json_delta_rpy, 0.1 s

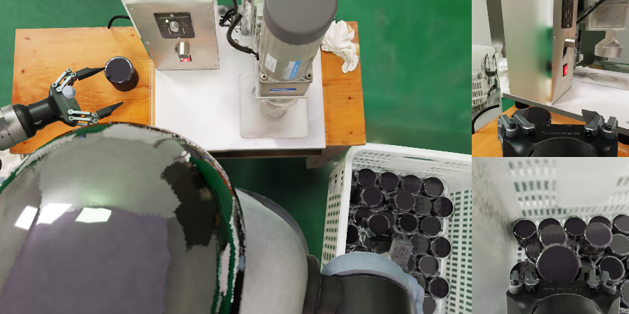R 158 -433 180, 54 1 -84, 1 -100 0, 62. L 299 258 553, 63 -73 -27, -75 -66 -1, 83. Camera 63 -55 1461, 15 3 -99, 20 -98 0

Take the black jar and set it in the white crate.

{"right": {"position": {"x": 0.6, "y": 1.1, "z": -7.9}, "rotation": {"roll": 0.1, "pitch": 0.0, "yaw": -0.1}, "grip": 0.43}, "left": {"position": {"x": 2.9, "y": 7.4, "z": 0.0}, "grip": 0.81}}
